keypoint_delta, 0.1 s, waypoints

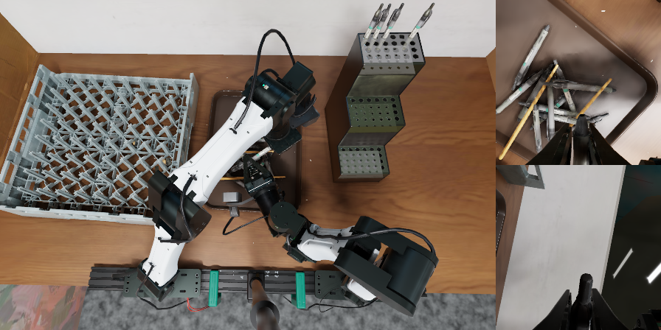R -3 710 266, -42 -1 91, -19 -98 -10, 11. L 73 693 310, 17 98 10, 55 -1 -84, 10. Camera 906, -1 94 34, 100 1 0

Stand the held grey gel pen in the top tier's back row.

R499498499499487499503508501 L500501501493501509504500491
